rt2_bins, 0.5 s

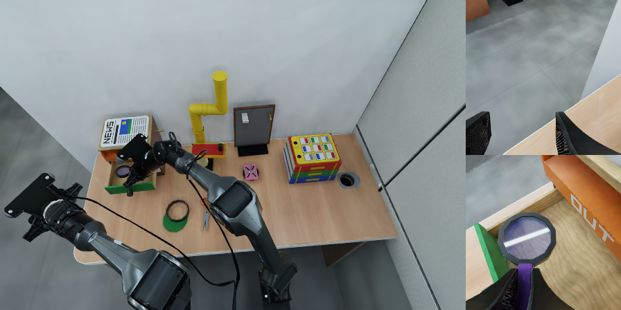R 335 278 163, 14 68 -72, 87 -43 -24, 12. L 195 454 250, 42 64 -64, 84 -55 1, 53. Camera -118 -34 916, 55 -2 -83, -7 -100 -2

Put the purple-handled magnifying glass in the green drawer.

0 130 128 116 128 128 128 237 128 128 128 128 128 128 119
